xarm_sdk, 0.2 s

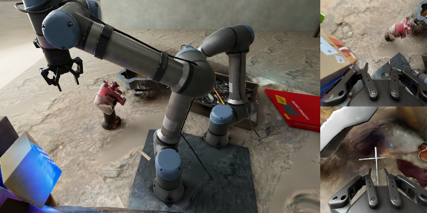R 542 -519 93, 33 -10 -94, -27 -96 1, 41. L 372 387 514, 16 -4 -99, -10 -99 2, 61. Camera -307 589 892, 55 -56 -62, -72 -69 -1
right.set_servo_cartesian([541.7, -519.2, 92.9, 179.5, -20.1, -15.6])
right.set_gripper_position(396)
left.set_servo_cartesian([372.0, 387.2, 514.0, 178.7, -9.6, -5.4])
left.set_gripper_position(595)

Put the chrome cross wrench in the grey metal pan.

right.set_servo_cartesian([529.0, -519.8, 70.8, 180.2, -19.7, -13.5])
right.set_gripper_position(392)
left.set_servo_cartesian([372.0, 387.2, 514.1, 178.6, -9.6, -5.4])
left.set_gripper_position(598)
